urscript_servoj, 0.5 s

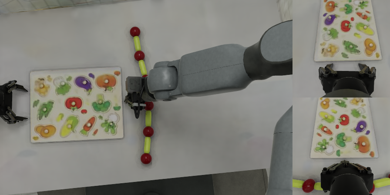R joints 26 72 -108 94 78 -20 -4, 377 53 8, 2 39 -92, 100 -4 0, 0. L joints 151 33 -66 -74 -35 -14 38, 399 376 6, -2 -38 -93, -100 5 0, 89. Camera 155 8 1217, 19 -2 -98, -10 -100 0
servoj([0.4619, 1.2560, -1.8806, 1.6420, 1.3585, -0.3460, -0.0679]) # right
rq_move(255) # right
servoj([2.6307, 0.5680, -1.1435, -1.2933, -0.6064, -0.2434, 0.6567]) # left
rq_move(0) # left

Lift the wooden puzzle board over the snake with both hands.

servoj([0.4591, 1.2672, -1.8715, 1.6326, 1.3740, -0.3622, -0.0654]) # right
servoj([2.6223, 0.5676, -1.1384, -1.3184, -0.6026, -0.2194, 0.6522]) # left
